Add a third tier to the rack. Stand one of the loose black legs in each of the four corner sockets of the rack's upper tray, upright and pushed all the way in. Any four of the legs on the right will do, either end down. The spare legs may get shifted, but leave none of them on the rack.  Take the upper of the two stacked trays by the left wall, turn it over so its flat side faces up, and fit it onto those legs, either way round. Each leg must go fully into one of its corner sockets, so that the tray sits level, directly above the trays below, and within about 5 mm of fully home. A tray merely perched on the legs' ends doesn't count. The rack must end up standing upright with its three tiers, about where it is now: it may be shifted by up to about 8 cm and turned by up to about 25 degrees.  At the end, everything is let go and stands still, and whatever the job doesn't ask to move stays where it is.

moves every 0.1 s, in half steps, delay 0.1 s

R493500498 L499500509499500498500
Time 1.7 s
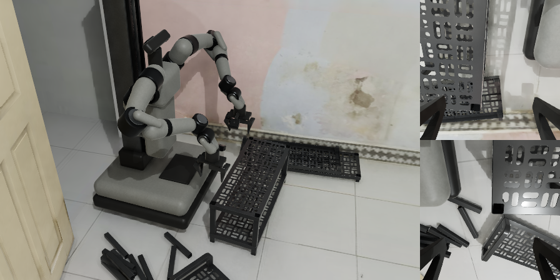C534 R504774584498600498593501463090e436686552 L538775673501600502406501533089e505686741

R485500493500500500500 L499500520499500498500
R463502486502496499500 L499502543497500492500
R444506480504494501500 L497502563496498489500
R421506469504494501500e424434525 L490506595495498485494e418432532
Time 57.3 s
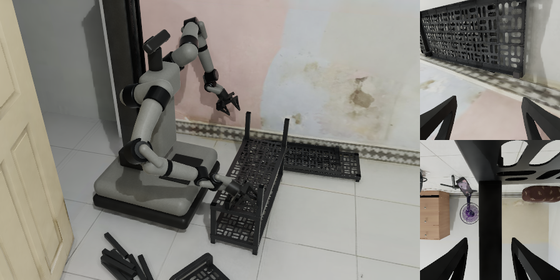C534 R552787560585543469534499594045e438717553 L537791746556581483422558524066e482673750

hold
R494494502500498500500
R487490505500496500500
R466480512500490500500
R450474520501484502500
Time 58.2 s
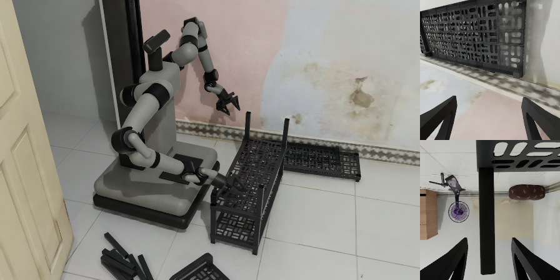C534 R536779564588544479524498597045e429702551 L537791746556581483422558524066e482673750

R364528488509512518500
R362528488509514518500
R364526490509514518500
R365524492509512518500
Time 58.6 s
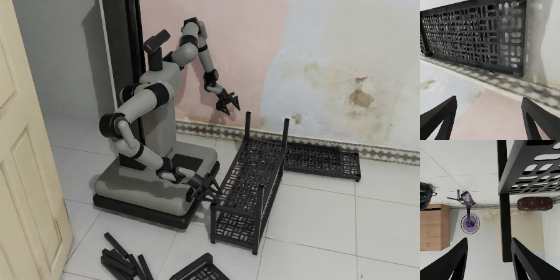C534 R510782562581554475532496595045e420689553 L537791746556581483422558524066e482673750

R367522491509512518500
R365524492509512518500
R366522493511512517500
R366524493511512517500
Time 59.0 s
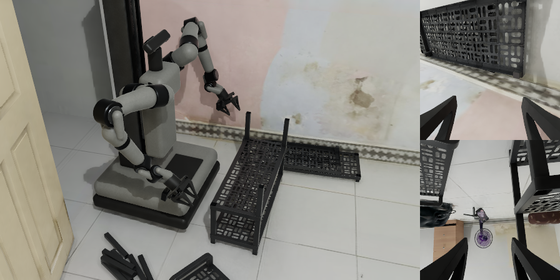C534 R485786561572564473540493591045e416679556 L537791746556581483422558524066e482673750

R364526490509514518500e480476520
R361528491509516518500e481484518
R378520491507512514500
R392518495509512512500
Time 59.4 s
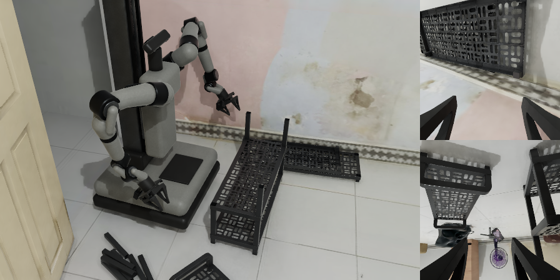C534 R457791560561574471549493587045e414674560 L537791746556581483422558524066e482673750

R365530504511514519500
R354536508511516524500
R366536512511516519500
R368538518511516519500
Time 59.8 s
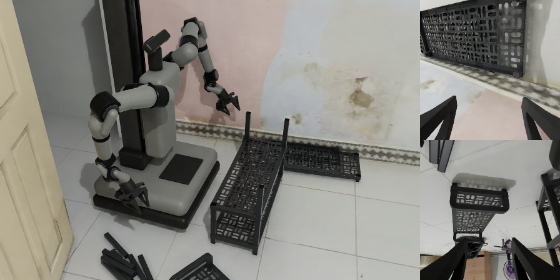C534 R434796559550581471557494582045e414677559 L537791746556581483422558524066e482673750

R372546534514516521500
R377550542514516521500
R389562557514516521500
R399568567514516521500
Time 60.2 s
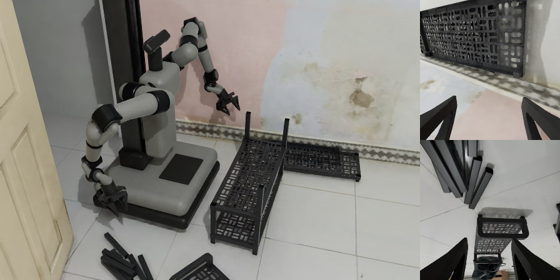C534 R410805564536589472567497575045e414688557 L537791746556581483422558524066e482673750

R413580572515514518500
R417586564513514519500
R446588545509510512500
R474586533506506506500
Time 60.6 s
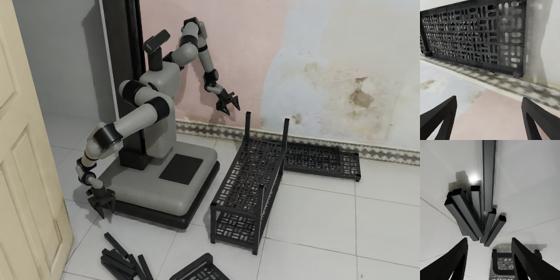C534 R393820574522594476573500568045e413706557 L537791746556581483422558524066e482673750

R487572517
R490560514
R490540512
R491526510
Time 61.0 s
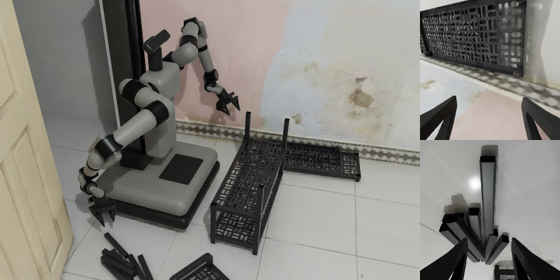C534 R392833576521595476574500567045e411718559 L537791746556581483422558524066e482673750

R493512509
R491506505
R491502505
R492502503
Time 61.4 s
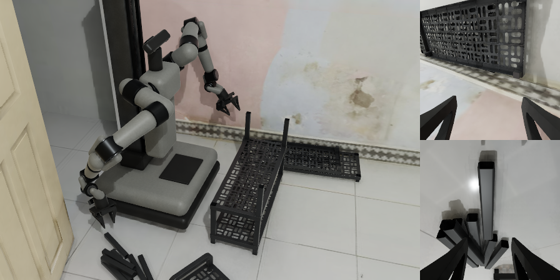C534 R392835577521595477574500567045e411720560 L537791746556581483422558524066e482673750

R493502505
R493502505
R495500504
R496500501
hold
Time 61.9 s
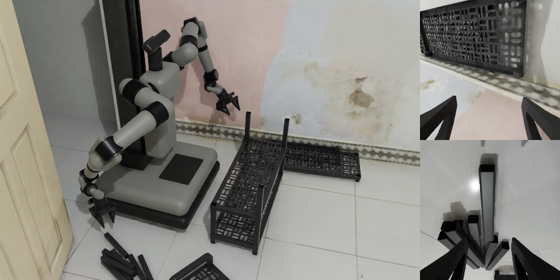C534 R391836577521595477575500566045e411720560 L537791746556581483422558524066e482673750

hold
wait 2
R501508497
R502518495
R509540490
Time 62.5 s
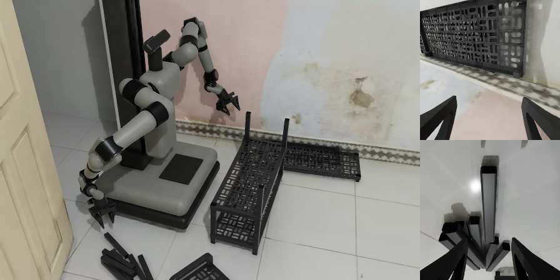C534 R391836577520595477575500567045e411721561 L537791746556581483422558524066e482673750

R515558488
R515562488
R512556493
R508548497
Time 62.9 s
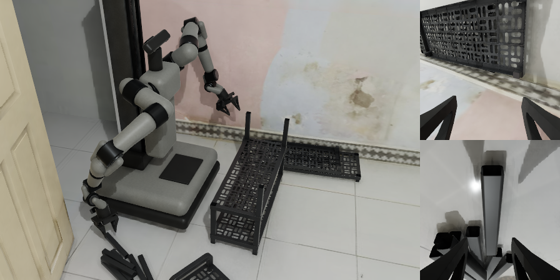C534 R393847573521595477575500567045e411727563 L537791746556581483422558524066e482673750

R508542499
R508540499
R508540499
R504532501
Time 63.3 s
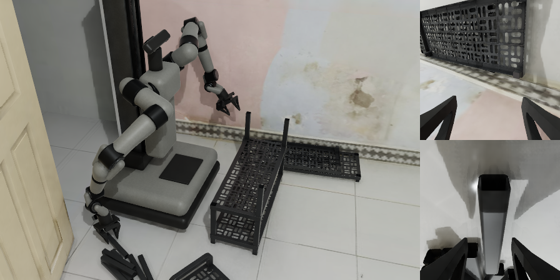C534 R395855571520595477574500567045e411733566 L537791746556581483422558524066e482673750

R505524502
R501512504500498500465
R501504504500498500465
R501500504500500500479
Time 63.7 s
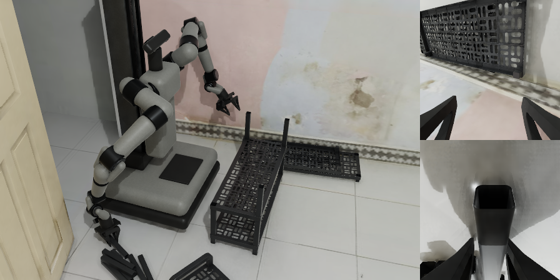C534 R395859571520595477574500567027e411736568 L537791746556581483422558524066e482673750

R501500504499500498489
R503500501499500498489
R499500504500500500489
hold
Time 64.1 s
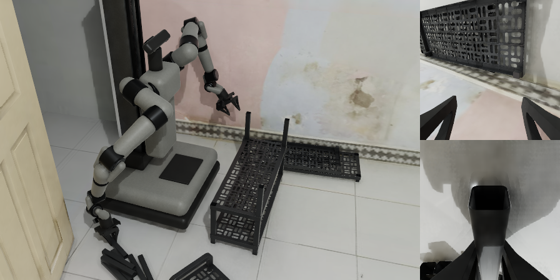C534 R395859571520595477574500567022e411736568 L537791746556581483422558524066e482673750

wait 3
R503492501
R502482499
R500458500
R495436487
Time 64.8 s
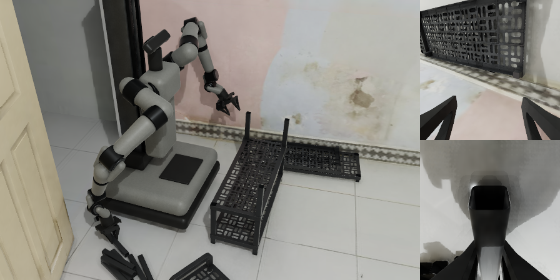C534 R396858574521595478575499566022e411734567 L537791746556581483422558524066e482673750

R500410483498500501490
R506394481501500502490
R529384475511506502490
R550382463519512506490
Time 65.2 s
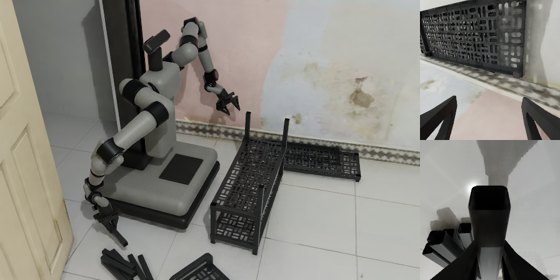C534 R396840575520596482575497566022e412719560 L537791746556581483422558524066e482673750

R576390458530518506490
R590400455534522507490
R598406458539526507490
R608410457541526507490
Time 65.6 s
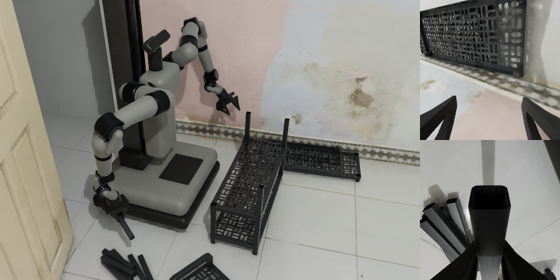C534 R410821571512599505584488554022e416691555 L537791746556581483422558524066e482673750

R607412461543526506490
R603414467545526507490
R604418475545526507490
R601422474544526510490
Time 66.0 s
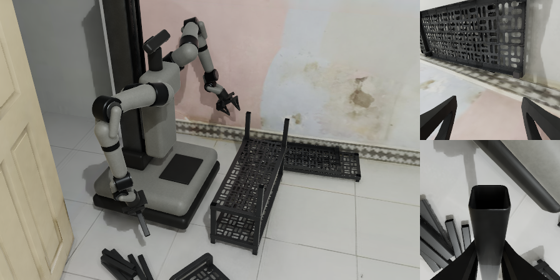C534 R432804566510593535592478532022e416677557 L537791746556581483422558524066e482673750

R605426485544526510490
R611432496546524509490
R613436501547524506490
R614440503547524506490
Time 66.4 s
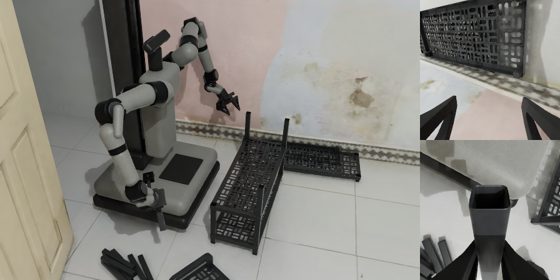C534 R453789563513579560598479507022e419679554 L537791746556581483422558524066e482673750

R614446514546522509490
R616450520546520509490
R616456522543520506490
R616460520539522507490
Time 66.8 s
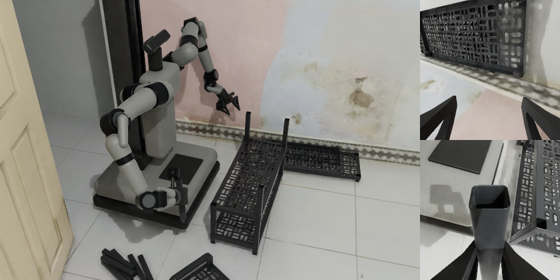C534 R477778565520557580598486485022e423688551 L537791746556581483422558524066e482673750

R602464518534518507490
R595464516531516504490
R577470513524512502490
R559476510520510503490
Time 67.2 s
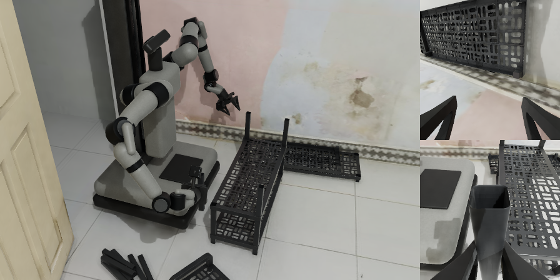C534 R496772569528538588596497471022e426695550 L537791746556581483422558524066e482673750

R540482505513506502490
R526486501508504499490
R512492498
R507496495
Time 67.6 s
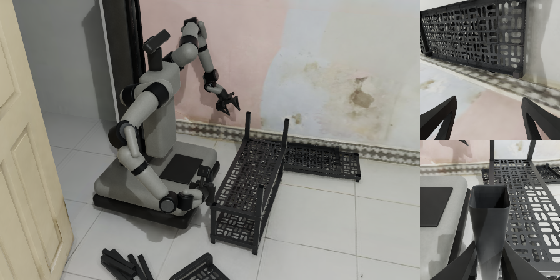C534 R503769571531531590594501467022e428698550 L537791746556581483422558524066e482673750

R504496494
R502496495
R502496495
R502496495
R502496495
R501498497
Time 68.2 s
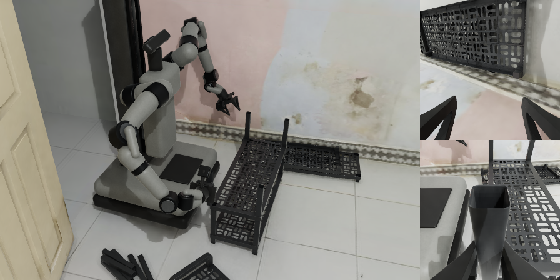C534 R503769571531530590594501467022e428698550 L537791746556581483422558524066e482673750

hold
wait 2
R504502505499500503490
R506504511498500505490
R515508524496500508490
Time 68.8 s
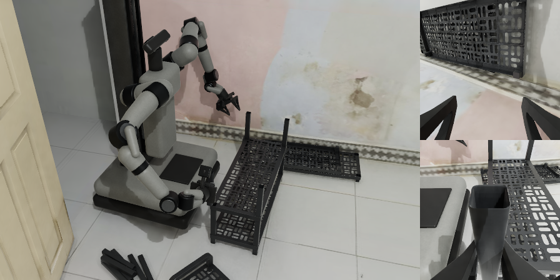C534 R504769570531531590594502466022e428698550 L537791746556581483422558524066e482673750

R523510539498500511490
R518518538497498510490
R511524530498498507490
R504524516
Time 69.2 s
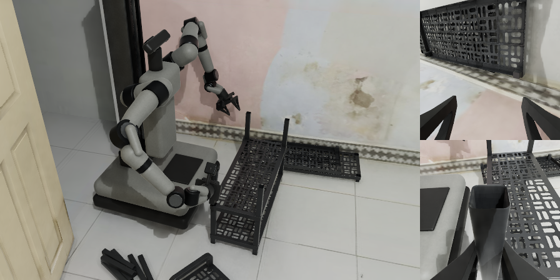C534 R508771575529536589594507466022e429697550 L537791746556581483422558524066e482673750

R500520511
R498514507
R497510503
R497506503
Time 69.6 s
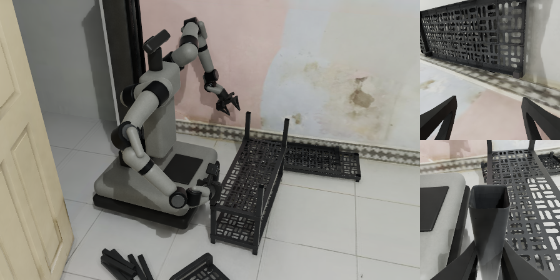C534 R508773577529536589594507467022e430699550 L537791746556581483422558524066e482673750

R497504503
R497504503
R499504503
R499504503
R499502503
hold
R498506501
R498510501
R498510501
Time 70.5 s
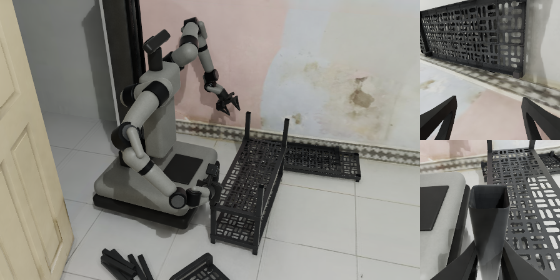C534 R508775577529536589594508467022e430699550 L537791746556581483422558524066e482673750

R503504503
R508502504
R508504505
R508504505
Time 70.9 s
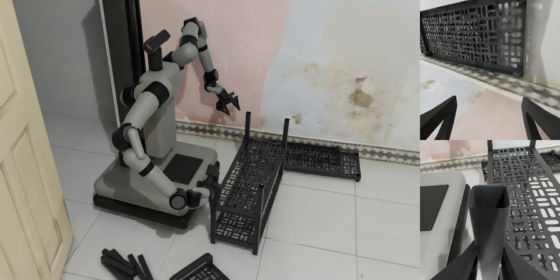C534 R508776578528536589594508467022e431701550 L537791746556581483422558524066e482673750

R503506501501500496490
R499508496
R497508497501500497490
R496508495501500496490
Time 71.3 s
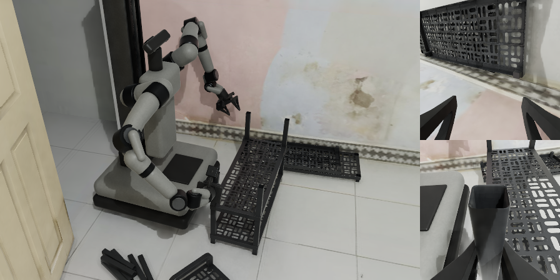C534 R509777578529535589594507466022e431702550 L537791746556581483422558524066e482673750

R494510494502500493490
R492510495502500493490
R494508494502500495490
R494508494502500495490
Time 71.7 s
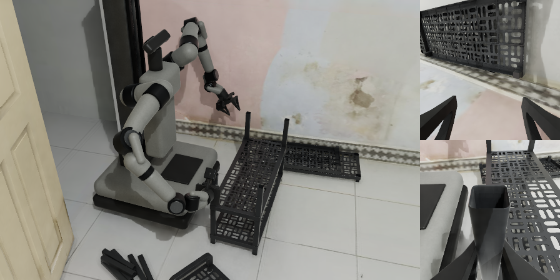C534 R508779578531532589594503466022e431705550 L537791746556581483422558524066e482673750

R494510494
R496510495
R499510496
R501510496
